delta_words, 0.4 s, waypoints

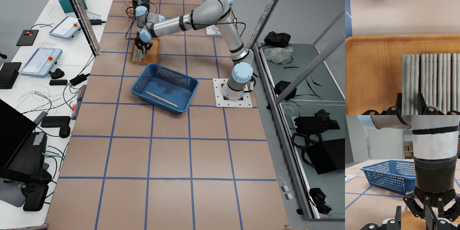R -148 866 1209, 21 14 -97, -98 5 -21, 35. L -180 976 1096, -2 100 -10, -100 -2 7, 23. Camera 1024, 4 87 48, 100 -4 0

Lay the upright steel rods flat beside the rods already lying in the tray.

R right 0 open 1 L right 4 down 5 tipaway 2 ccw 2 tipright 1 close 23
